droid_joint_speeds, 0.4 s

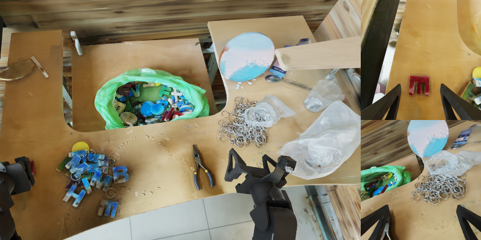R joints 1 -3 -8 -114 -14 -5 45, 443 -233 150, 93 -1 -36, -12 -94 -30, 99. L joints 15 -5 18 104 3 -5 -79, 466 333 132, 65 14 -75, 21 -98 0, 56. Camera 272 20 750, 42 -13 -90, -10 -99 10

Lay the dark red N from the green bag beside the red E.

[0.00, 0.00, 0.00, 0.00, 0.00, 0.00, 0.00, 0.01, 0.18, 0.04, -0.27, -0.24, 0.16, 0.02, 0.06, 0.44]
